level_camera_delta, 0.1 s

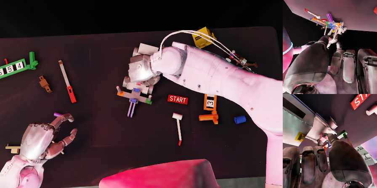R -9 883 232, -5 100 4, 95 6 -29, 13, tips -48 -78 196, -45 -98 196, -28 -75 101, -8 -76 93, 11 -84 84. L -220 797 64, 65 62 44, -25 -36 90, 24, tips -47 78 195, -45 111 193, -28 79 97, -7 80 91, 12 87 82. Camera 946, 0 98 20, 100 0 0

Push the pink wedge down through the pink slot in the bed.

R500504500500500500487t500500500i500500500 L500500500500500500502t500501500i500499500m500500500r500500500
